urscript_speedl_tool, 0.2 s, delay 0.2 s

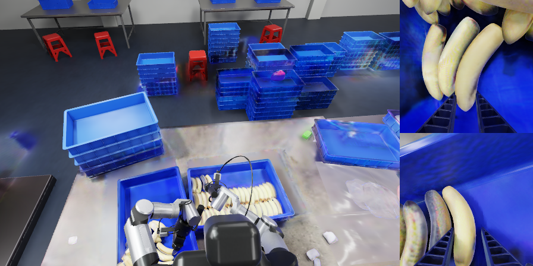R 69 1231 711, -13 66 74, 97 24 -4, 41. L -158 1233 313, -41 82 -41, -5 43 90, 28. Camera 1253, -1 71 70, 100 1 0

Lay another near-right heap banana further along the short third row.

speedl(in_tool([0.003, -0.005, -0.002, 0.01, 0.00, 0.00]), a=5) # right
rq_move(154) # right
speedl(in_tool([0.000, 0.000, 0.000, 0.00, 0.00, 0.00]), a=5) # left
rq_move(220) # left
